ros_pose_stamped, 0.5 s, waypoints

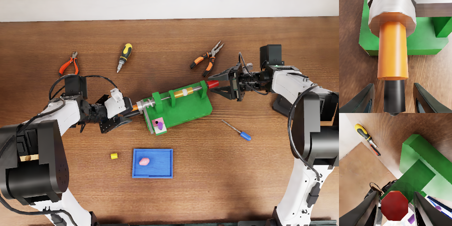R 443 -111 81, 18 88 -43, -68 -21 -70, 38. L 359 169 39, 21 -68 -70, -96 -29 0, 40. Camera 39 34 883, 36 0 -93, -2 -100 -1
right_pose: {position: {x: 0.4431, y: -0.1106, z: 0.0813}, orientation: {x: -0.766, y: 0.359, z: 0.128, w: 0.517}}
right_gripper: {position: 0.0376}
left_pose: {position: {x: 0.3592, y: 0.1689, z: 0.0388}, orientation: {x: 0.741, y: -0.550, z: 0.310, w: 0.228}}
left_gripper: {position: 0.0396}

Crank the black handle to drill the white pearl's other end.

right_pose: {position: {x: 0.4430, y: -0.1109, z: 0.0813}, orientation: {x: -0.768, y: 0.355, z: 0.131, w: 0.517}}
right_gripper: {position: 0.0383}
left_pose: {position: {x: 0.3597, y: 0.1690, z: 0.0387}, orientation: {x: 0.742, y: -0.550, z: 0.310, w: 0.225}}
left_gripper: {position: 0.0047}
